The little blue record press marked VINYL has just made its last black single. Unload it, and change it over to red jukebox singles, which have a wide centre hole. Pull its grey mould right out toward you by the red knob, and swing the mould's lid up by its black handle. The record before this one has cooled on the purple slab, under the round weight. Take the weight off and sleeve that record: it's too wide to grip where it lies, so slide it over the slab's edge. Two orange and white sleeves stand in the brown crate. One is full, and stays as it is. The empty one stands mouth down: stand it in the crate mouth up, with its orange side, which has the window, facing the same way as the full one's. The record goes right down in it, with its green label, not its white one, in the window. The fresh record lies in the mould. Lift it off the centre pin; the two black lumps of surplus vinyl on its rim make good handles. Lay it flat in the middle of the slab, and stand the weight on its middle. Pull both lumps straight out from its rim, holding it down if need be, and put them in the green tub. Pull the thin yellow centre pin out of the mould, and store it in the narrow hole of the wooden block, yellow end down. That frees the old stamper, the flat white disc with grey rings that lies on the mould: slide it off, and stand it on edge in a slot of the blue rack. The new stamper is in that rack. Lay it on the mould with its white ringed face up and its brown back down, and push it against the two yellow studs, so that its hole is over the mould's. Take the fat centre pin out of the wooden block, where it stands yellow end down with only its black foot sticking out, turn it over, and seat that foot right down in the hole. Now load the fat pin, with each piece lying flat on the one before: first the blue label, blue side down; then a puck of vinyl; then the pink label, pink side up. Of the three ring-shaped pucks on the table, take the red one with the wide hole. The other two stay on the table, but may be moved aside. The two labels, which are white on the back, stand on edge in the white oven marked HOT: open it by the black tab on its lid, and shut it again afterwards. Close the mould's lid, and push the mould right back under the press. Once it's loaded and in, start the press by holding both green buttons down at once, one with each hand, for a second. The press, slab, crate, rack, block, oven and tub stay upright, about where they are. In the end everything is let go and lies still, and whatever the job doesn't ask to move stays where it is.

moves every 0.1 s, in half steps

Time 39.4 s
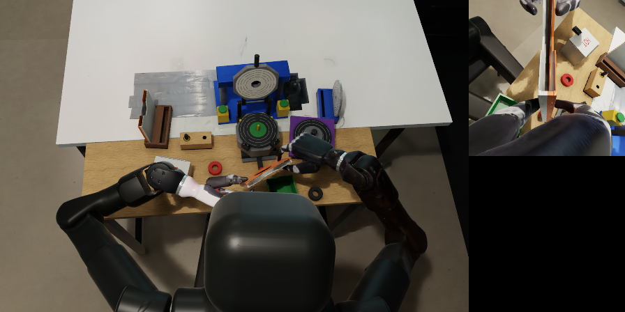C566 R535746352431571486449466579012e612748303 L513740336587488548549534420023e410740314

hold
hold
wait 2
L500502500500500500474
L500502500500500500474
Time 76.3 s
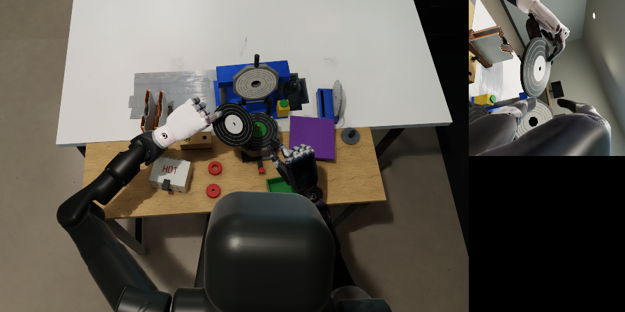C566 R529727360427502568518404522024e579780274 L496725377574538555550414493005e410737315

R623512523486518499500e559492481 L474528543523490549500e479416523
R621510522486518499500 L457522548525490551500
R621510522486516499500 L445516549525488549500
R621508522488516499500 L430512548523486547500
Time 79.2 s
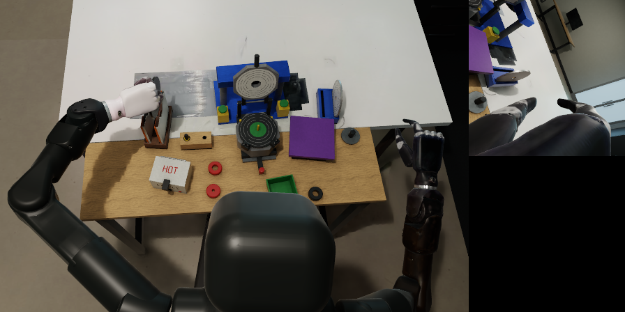C566 R613732376458527586535417543024e616763270 L448735402505549587600497496005e399700314

L498512502
L500514500498496500500
L500516500
L502518498
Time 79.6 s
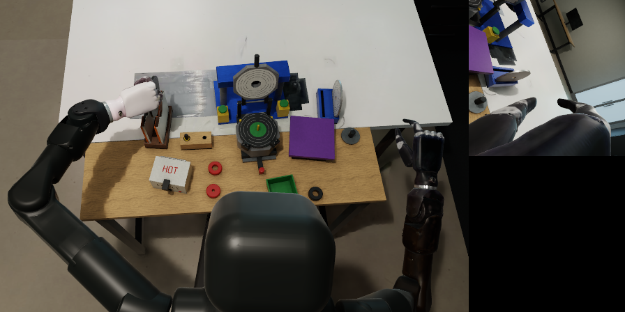C566 R613732376458527586535417543024e616763270 L447736403503548588600497499005e399700314

L500518498e504494504
L500518498e504494504
L502516498
L502518498
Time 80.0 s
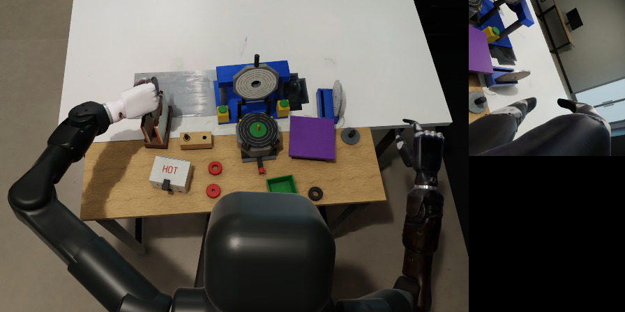C566 R613732376458527586535417543024e616763270 L447738403502548588600497499005e399700314

L504522498
L504526498
L504528496
L500500500500500500500
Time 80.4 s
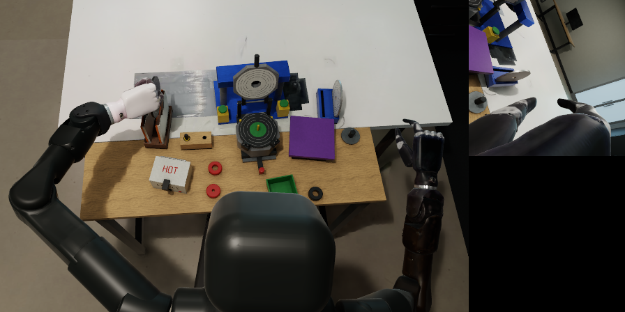C566 R613732376458527586535417543024e616763270 L448738403503546589600496499005e400700314

L500500500
L500504500
L500508498
L502506494
L503504490
L503504488
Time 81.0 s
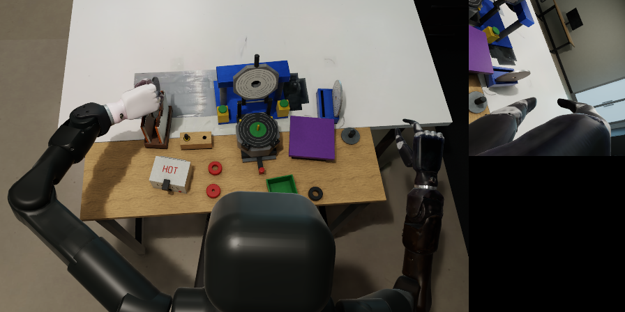C566 R613732376458527586535417543024e616763270 L448738402503547588600496499005e399700314

L503502488
L502506492
L500510496
L500514498
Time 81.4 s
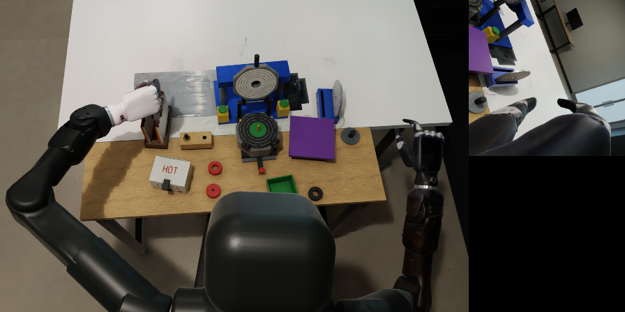C566 R613732376458527586535417543024e616763270 L448738401503547588600497499005e399700313

L500514500
L500518500
L502518498
L504522498
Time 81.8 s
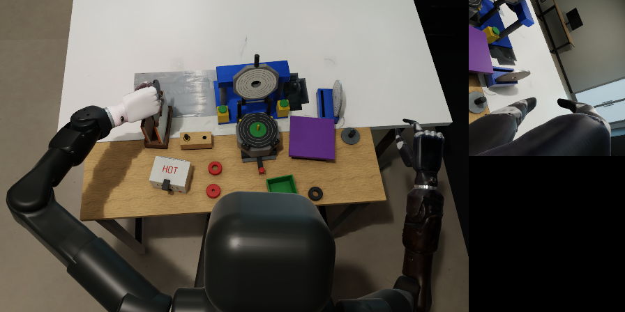C566 R613732376458527586535417543024e616763270 L448739401503547588600496499005e399700313

L502522498
L502522498
L502522500
L502522500
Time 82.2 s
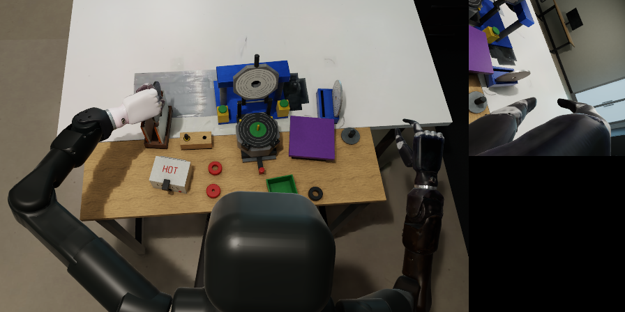C566 R613732376458527586535417543024e616763270 L448741401503547588600496499005e399702313

L502522498
L502522498
L502524498
L502522498
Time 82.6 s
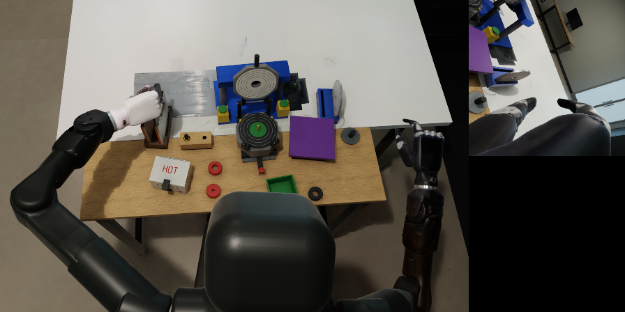C566 R613732376458527586535417543024e616763270 L448744401503547588600496499005e399703314

L502522498
L500522500
L502520498
L502522498
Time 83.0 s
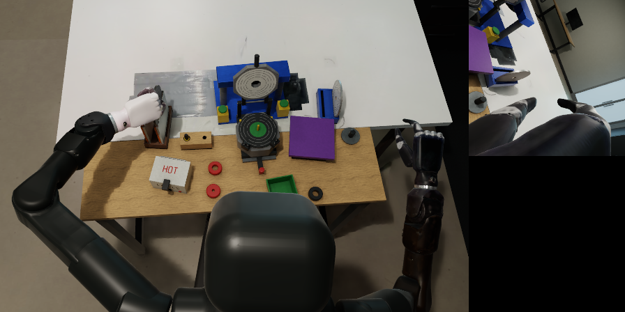C566 R613732376458527586535417543024e616763270 L448746401503547588600496499005e399704314

L502524498
L502522498
L502522498
L502522498
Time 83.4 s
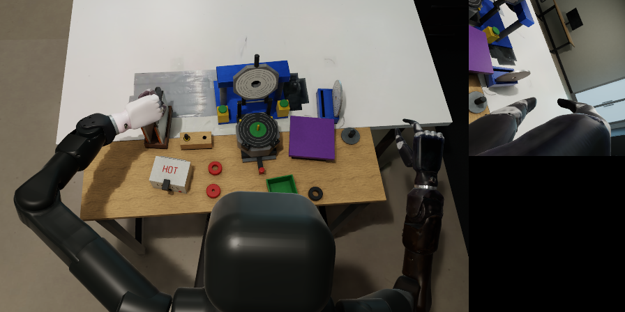C566 R613732376458527586535417543024e616763270 L448748401503547588600496499005e399706314

L502522498
L502522498
L502524498
L502522498
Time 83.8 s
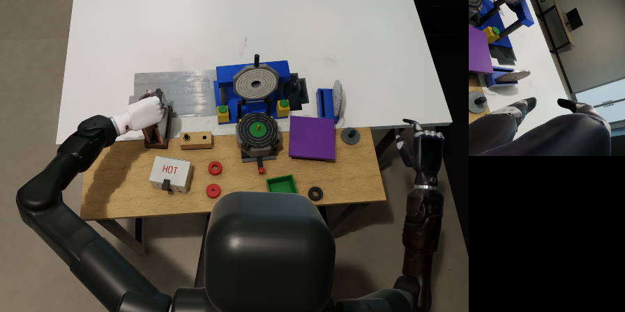C566 R613732376458527586535417543024e616763270 L448751401503547588600496499005e400707315

L502522498
L502522498
L502522498
L502522498
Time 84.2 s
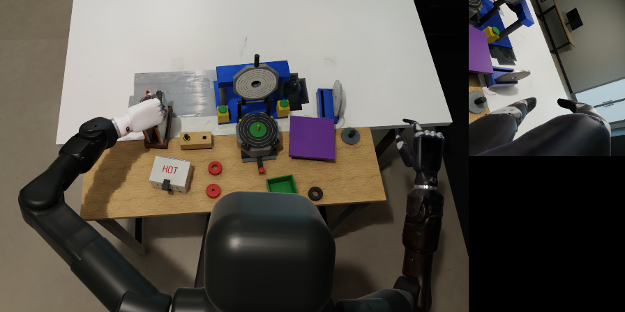C566 R613732376458527586535417543024e616763270 L448753401503547588600496499005e400709315

L502522498
L502522498
L502522496
L502524498
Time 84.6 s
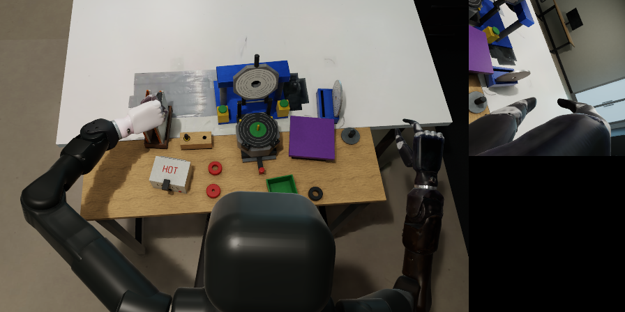C566 R613732376458527586535417543024e616763270 L448756401503547588600496499005e400710315

L502522498
L502522498
L502522496
L502522496
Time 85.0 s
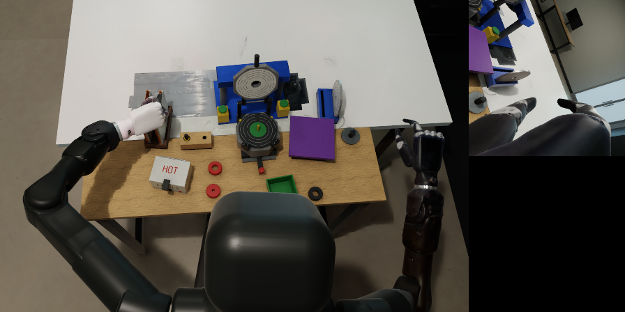C566 R613732376458527586535417543025e616763270 L448758401503547588600496499005e401711316

L502522496
L502524498
L502522498
L502522498
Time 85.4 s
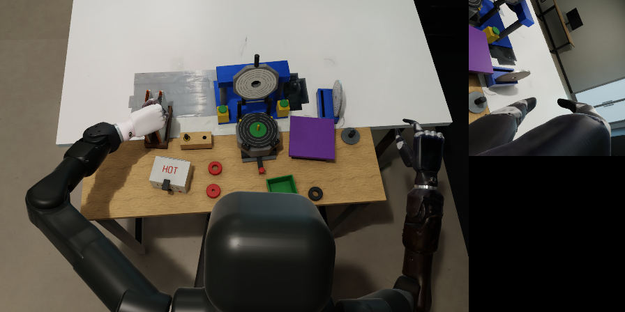C566 R613732376458527586535417543025e616763270 L448760401503547588600496499005e401713316

L502522498
L502522498
L502516496
L502512496
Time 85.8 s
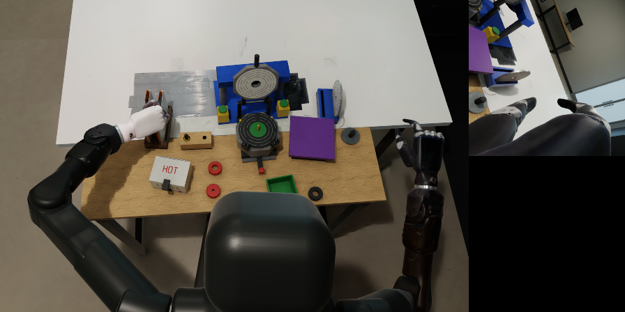C566 R613732376458527586535417543025e616763270 L448762401503547588600496499005e402714316

L502508498
L502508498
L500508498
L502508498
L502508498
L500504498
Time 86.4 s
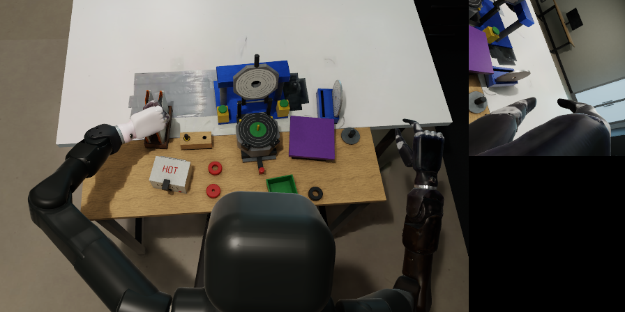C566 R613732376458527586535417543025e616763270 L448763401503547588600496499005e402714316

L500504498
L500504498
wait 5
L500502500500502500520
L500502500500502500520
L500502500500500500510
hold
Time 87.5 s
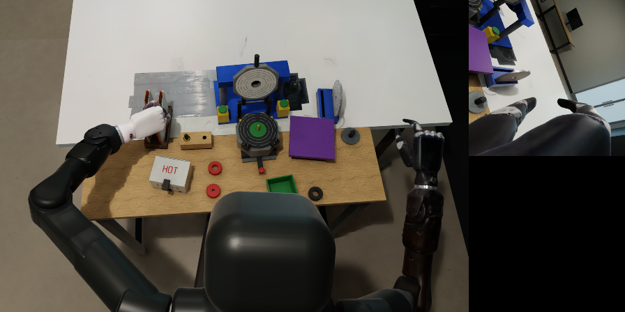C566 R613732376458527586535417543025e616763270 L448763401504546589600496498013e402715316

hold
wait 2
L500486492
L499468484
L497450474
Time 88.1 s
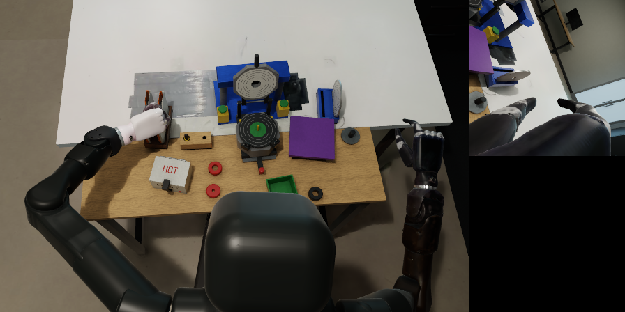C566 R613732376458527586535417543025e616763270 L448762398503548588600497498014e400713314

L494434470
L524444461516480499500
L553462451526458497500
L595480435525458487500
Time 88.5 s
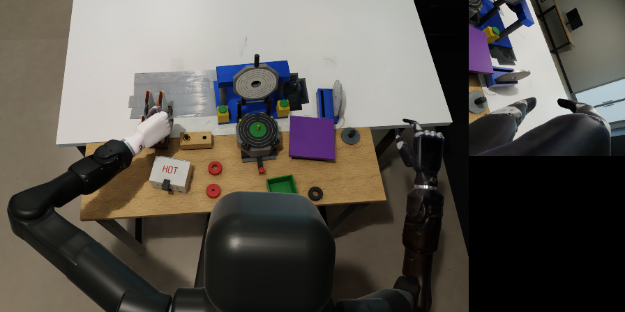C566 R613732376458527586535417543025e616763270 L451754393486538591599498516014e395709309

L607494436521458483500e531592520
L625502449515462473500e566628540
L638506457508466462500
L639510471496476454500
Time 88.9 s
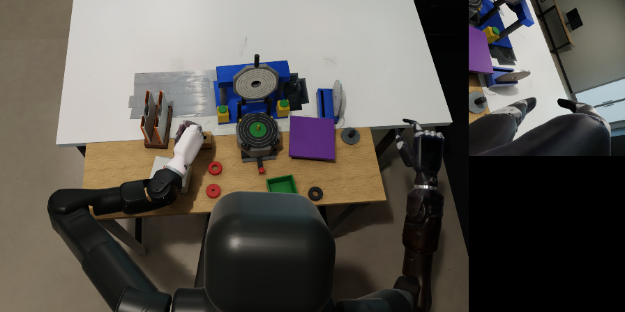C566 R613732376458527586535417543025e616763270 L474755384459532586585479549014e409732316

L641508480489486447500e626624529
L622504487483492445500e608610506
L603516486473496443500
L576520492467498450500
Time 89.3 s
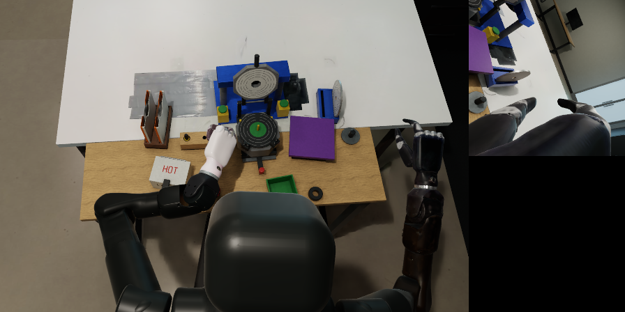C566 R613732376458527586535417543025e616763270 L495756381468553578572460557014e428749320

L566512494467502452500e559554487
L556508491465504454500e553554477
L549516485459504454500
L541516486458502458500
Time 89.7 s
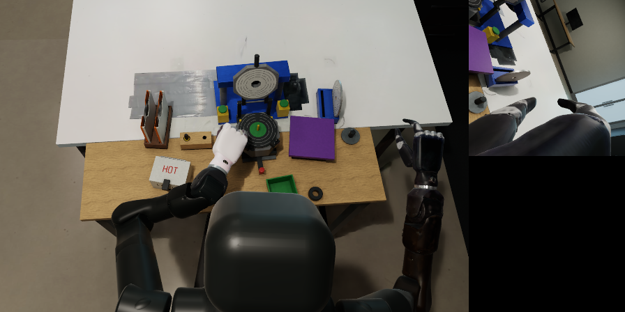C566 R613732376458527586535417543025e616763270 L508761377494582556558457569014e438759317

L535512488460502460500e543532484
L529512488458502464500e547536479
L529520482454502464500
L516506493475500477500
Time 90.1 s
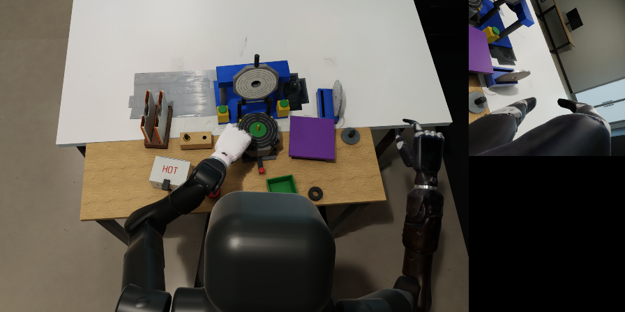C566 R613732376458527586535417543025e616763270 L514764373515594530551467579014e445764314

L502494504494498492500
L500492504e508502500
L500492504e508502500
L502492504
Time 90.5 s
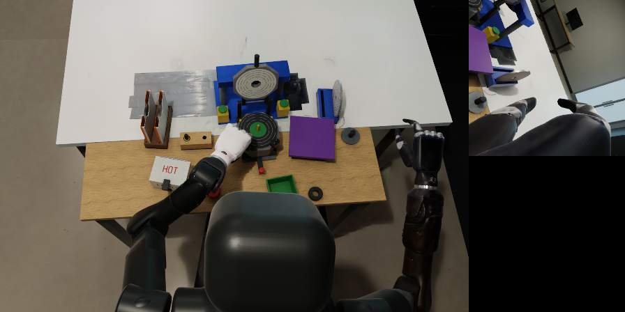C566 R613732376458527586535417543025e616763270 L515764373517595528550468580014e447765313

L498494506
L498494506
L498494504
L500496502
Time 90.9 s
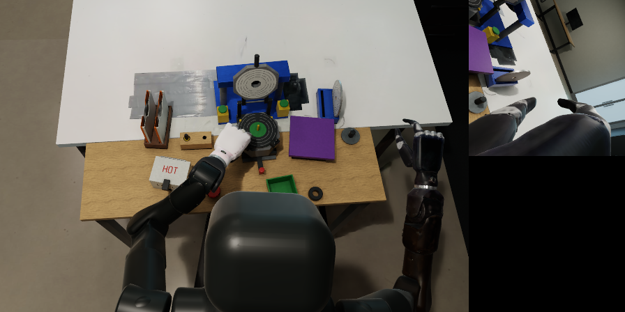C566 R613732376458527586535417543025e616763270 L514764374517595528549468581014e447765313

hold
hold
L500500500500500500522
L500500500500500500522
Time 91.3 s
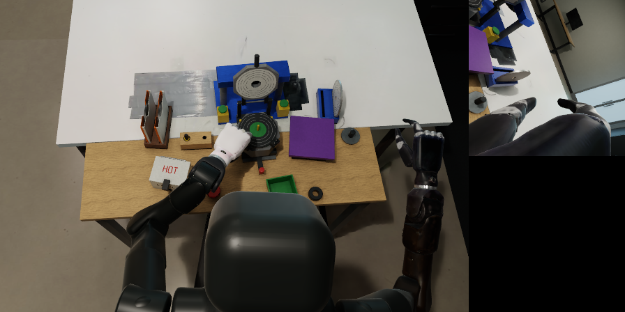C566 R613732376458527586535417543025e616763270 L514764374517595528549467581028e447765313

L502500500500500500512
L500500500500500500505
hold
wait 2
L506512504
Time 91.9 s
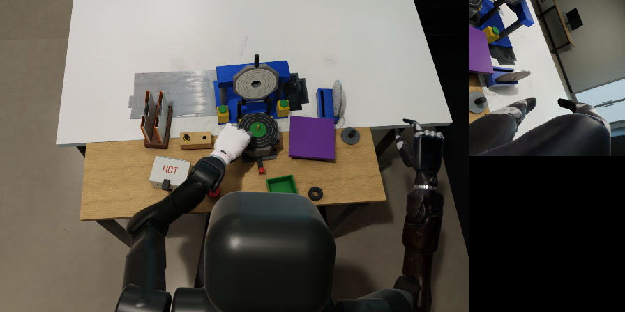C566 R613732376458527586535417543025e616763270 L514764374517594528549467581033e447765313

L510526507502498500500
L513534509e531530472
L512542505498498500500e534532468
L510528499
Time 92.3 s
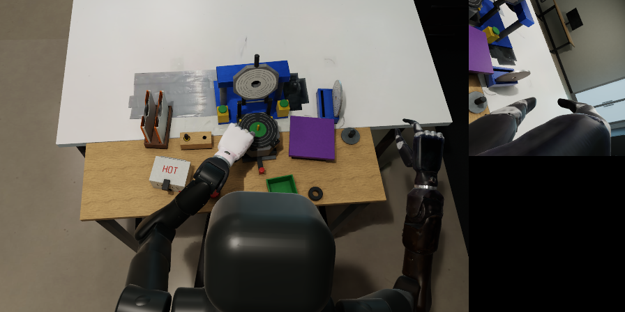C566 R613732376458527586535417543025e616763270 L516768376517594530549466580033e451768310

L502514498
hold
hold
L500502500500500500464
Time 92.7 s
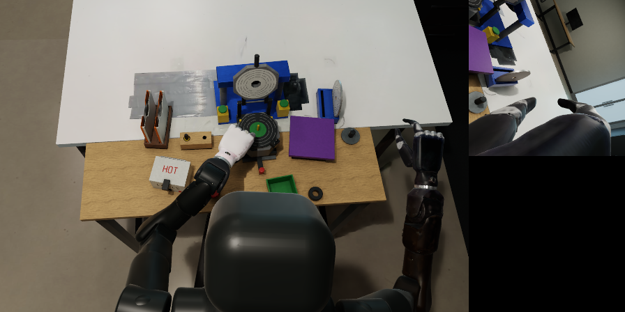C566 R613732376458527586535417543025e616763270 L517770376517594529548466581025e452769309

L500502500500500500464
L498502500500500500487
L500502498500500500487
L500502498500498500487
hold
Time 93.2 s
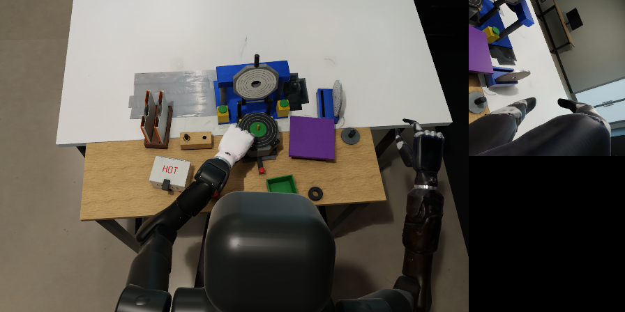C566 R613732376458527586535417543025e616763270 L517770376517594529548466581018e452769309

hold
L500488500
L500476500
L500458502
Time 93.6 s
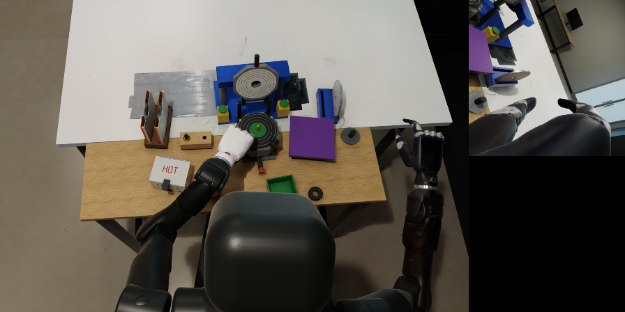C566 R613732376458527586535417543025e616763270 L516769376516595528548468582018e452769309

L500442504
L502430506e519480525
L504426506e523478527
L506448504
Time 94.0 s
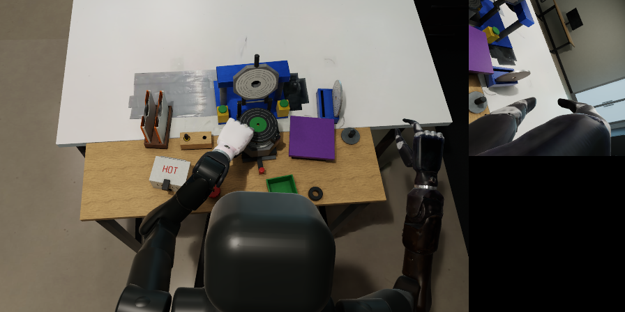C566 R613732376458527586535417543025e616763270 L516759376516595527547469582018e455766314

L506470504506502498490
L502488502
L500492500
L500492502
L502494500
L500494500
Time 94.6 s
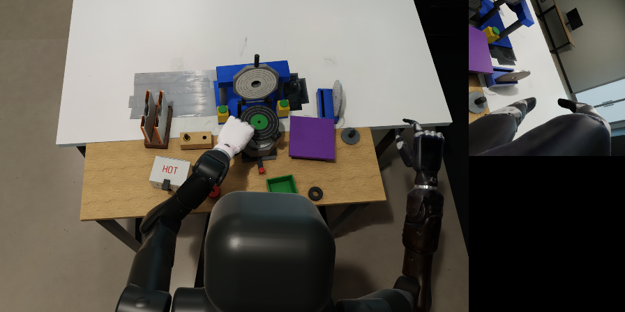C566 R613732376458527586535417543025e616763270 L516757376517594528547467582018e455765315

L500496502
L500496502
hold
hold
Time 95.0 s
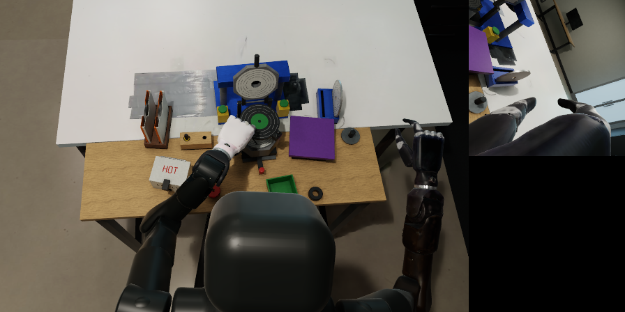C566 R613732376458527586535417543025e616763270 L516756376517594529548467581018e455764316

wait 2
L525484487502520504490
L549466475505538510490
L561462477506544506490
L567470478504546502490
